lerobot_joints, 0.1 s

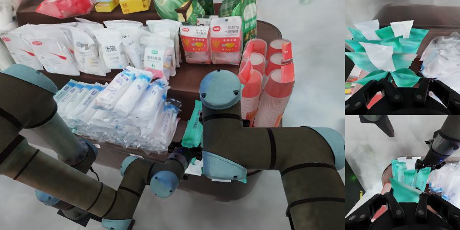R joints 104 -119 121 -114 -96 13, 339 -187 417, 37 1 -93, -2 100 0, 67. L joints 1 -77 128 -142 -35 -89, 358 -49 223, 82 1 -58, -1 100 0, 79. Camera -30 -231 952, 55 33 -77, 34 -93 -16
{"right_j1.pos": 104.3, "right_j2.pos": -118.9, "right_j3.pos": 120.9, "right_j4.pos": -113.8, "right_j5.pos": -95.5, "right_j6.pos": 13.0, "right_grip.pos": 76, "left_j1.pos": 0.8, "left_j2.pos": -77.3, "left_j3.pos": 128.4, "left_j4.pos": -142.1, "left_j5.pos": -35.2, "left_j6.pos": -88.8, "left_grip.pos": 90}

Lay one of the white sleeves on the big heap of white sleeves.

{"right_j1.pos": 104.3, "right_j2.pos": -118.9, "right_j3.pos": 120.9, "right_j4.pos": -113.8, "right_j5.pos": -95.5, "right_j6.pos": 13.0, "right_grip.pos": 31, "left_j1.pos": -0.7, "left_j2.pos": -79.0, "left_j3.pos": 128.3, "left_j4.pos": -138.1, "left_j5.pos": -35.3, "left_j6.pos": -91.4, "left_grip.pos": 90}
